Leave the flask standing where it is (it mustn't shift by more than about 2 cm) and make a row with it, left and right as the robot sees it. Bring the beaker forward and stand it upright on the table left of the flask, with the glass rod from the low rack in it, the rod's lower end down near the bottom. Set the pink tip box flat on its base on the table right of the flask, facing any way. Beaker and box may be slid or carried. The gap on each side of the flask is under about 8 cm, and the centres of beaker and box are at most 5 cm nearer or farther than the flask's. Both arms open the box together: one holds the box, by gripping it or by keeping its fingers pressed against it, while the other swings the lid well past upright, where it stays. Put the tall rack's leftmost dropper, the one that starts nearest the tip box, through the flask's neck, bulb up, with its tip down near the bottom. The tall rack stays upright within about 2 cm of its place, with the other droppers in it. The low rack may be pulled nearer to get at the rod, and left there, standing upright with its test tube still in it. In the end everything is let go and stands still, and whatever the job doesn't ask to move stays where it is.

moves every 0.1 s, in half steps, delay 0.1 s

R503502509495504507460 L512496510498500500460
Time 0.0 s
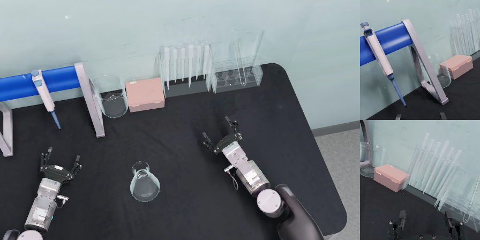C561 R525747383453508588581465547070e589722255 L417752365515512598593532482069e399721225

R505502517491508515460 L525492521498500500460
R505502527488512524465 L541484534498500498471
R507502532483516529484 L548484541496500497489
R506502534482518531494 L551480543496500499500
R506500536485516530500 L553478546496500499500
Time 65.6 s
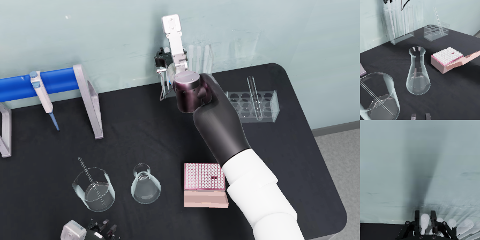C561 R490720430479547585597500524020e541688303 L454750314546548575585500447017e382700200

hold
hold
hold
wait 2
R500500500500500500494
R500500500500500500494
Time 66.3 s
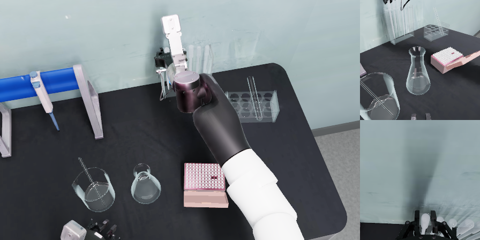C561 R490720430479547585597500524019e541688303 L454750314546548575585500447017e382700200

R500500500500500500490
R500500500500500500492
R500500500500500500493
R500500500500500500495
R500500500500500500495
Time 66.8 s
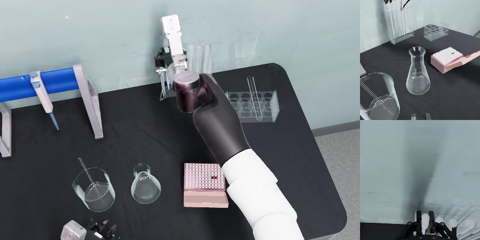C561 R490720430479547585597500524013e542689303 L454750314546548575585500447017e382700200

R502490486500500500504
R505478470
R511470451
R513466437500496502500
R511438437502490502500
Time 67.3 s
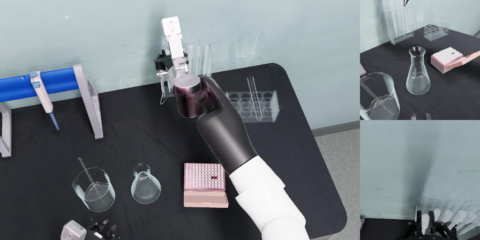C561 R491715423479547585597499525013e548694302 L454750314546548575585500447017e382700200

R514414442502488502500
R514398446502488502500
R512400443502488500500
R502410429502486500500
R494422418502484502500e535498498
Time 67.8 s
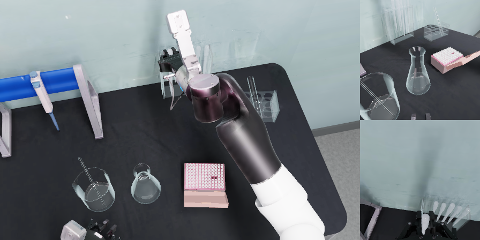C561 R492693407469547582593499536013e558698299 L454750314546548575585500447017e382700200

R485452422500484502500e534502494
R487474433502488498500
R481486432500490500500
R488496455500494500500e521502496
R482498454500492502500e531496497
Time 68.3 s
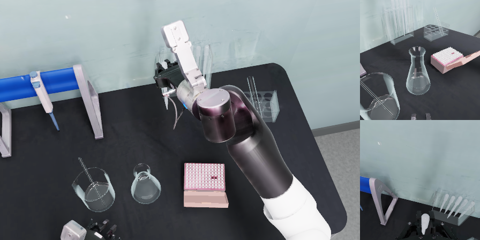C561 R488683388459547578589500546013e562701297 L454750314546548575585500447017e382700200

R488502443500492498500
R476500431500488500500
R482504454500492500500e523498496
R482502454500492500500e530488501
R486502443500492498500
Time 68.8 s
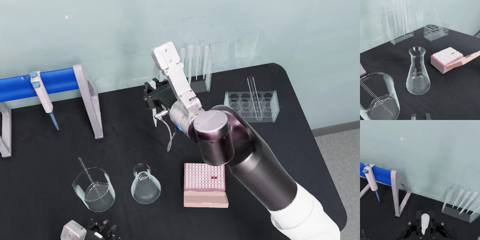C561 R483683375453547575585500553013e567701296 L454750314546548575585500447017e382700200

R476500431500490500500
R484504455500492500500e526484501
R482502454500492500500e535474506
R488500451501494496500
R481500446500492498500
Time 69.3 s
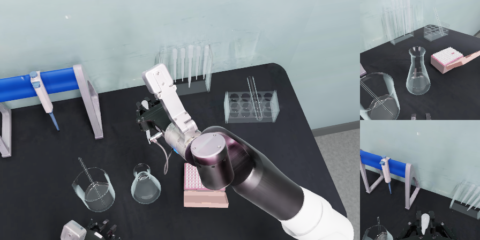C561 R478683362449547572581500558013e573699296 L454750314546548575585500447017e382700200

R485500457500492500500e526476504
R487504469500494500500e533466508
R497500481
R494502479500496498500
R494502479e519474505
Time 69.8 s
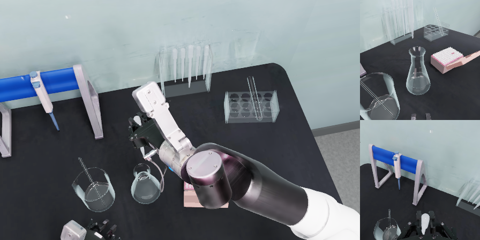C561 R475683353446547570579499562013e576695297 L454750314546548575585500447017e382700200

R495502481e523468506
R498500486500498498500
R496502485
R498502487500498500500
R496500487e516480503
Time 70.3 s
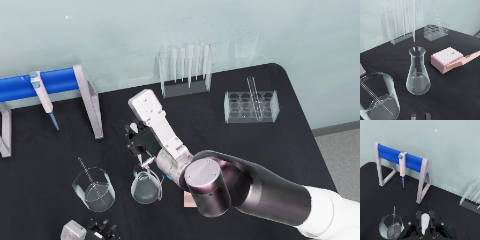C561 R473683349444547569577499563013e579691298 L454750314546548575585500447017e382700200

R499502492e516478503
hold
hold
hold
hold
hold
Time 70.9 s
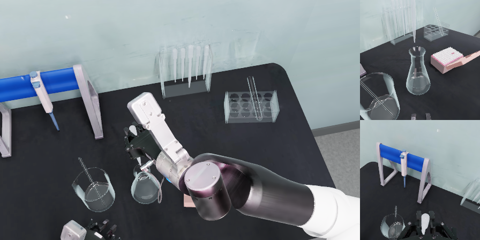C561 R473683348444547568577499564013e580689298 L454750314546548575585500447017e382700200

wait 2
R498528502498498498500
R498554502
R502574502494500497500
R500580502493502495500
R499568504495502495500
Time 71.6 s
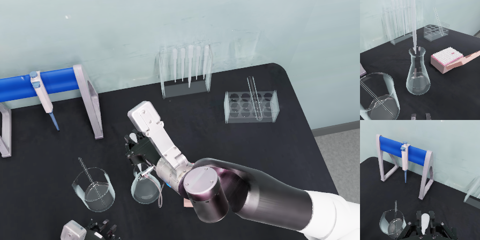C561 R472694348444549567576500565013e582692296 L454750314546548575585500447017e382700200

R498568502
R498572502496500497500
R502572500495500495500
R502564502495502495500
R502556502
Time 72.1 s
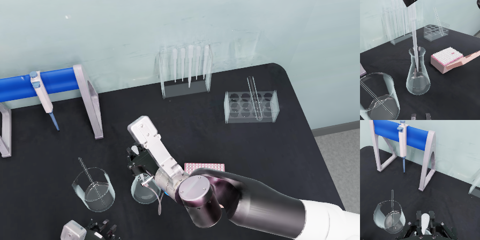C561 R472710348445552565576500565013e583697292 L454750314547548575585500447017e382700200

R498548500
R498540500498500498500
R500530502
R500522502498500498500
R498520500
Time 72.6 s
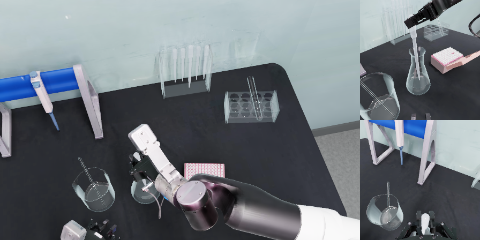C561 R472720348446555564577500564013e583699291 L454750314547548575585500447017e382700200

R498518500
R498518500
R500516502
R500516502498500500500
R500514500
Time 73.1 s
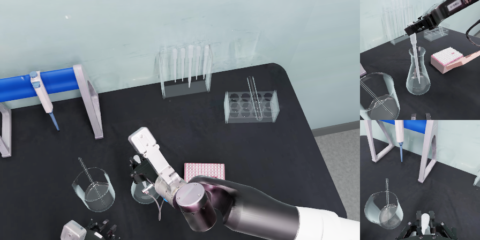C561 R471724348446555564576500564013e583700290 L454750314547548575585500447017e382700200

R500508500
hold
hold
hold
hold
